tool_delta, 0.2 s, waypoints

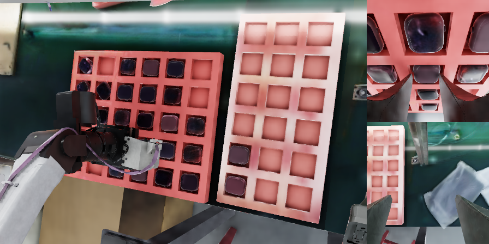R 76 417 -60, 12 57 81, 99 2 -15, 87. L -465 689 -1, 0 100 1, -13 1 -99, 37. Camera 723, -40 92 6, 92 40 0

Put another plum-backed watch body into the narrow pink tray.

R500500500500500500500 L500500493503500497499
